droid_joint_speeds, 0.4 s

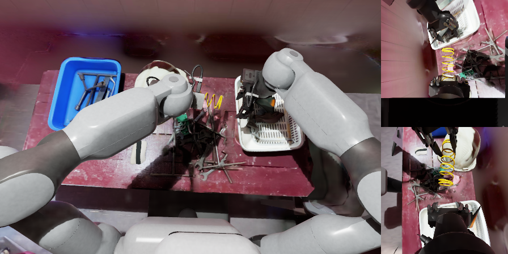R joints 88 62 -128 92 75 -22 -64, 479 -178 151, 0 20 -98, 100 -8 -2, 75. L joints 91 79 -72 -101 -78 31 34, 500 -1 199, 40 -17 -90, -89 16 -42, 50. Camera 173 -12 972, 27 1 -96, 3 -100 0

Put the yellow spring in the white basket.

[-0.01, -0.03, 0.07, 0.03, 0.42, -0.04, 0.17, 0.15, 0.00, 0.00, 0.00, 0.00, 0.00, 0.00, 0.00, 0.89]
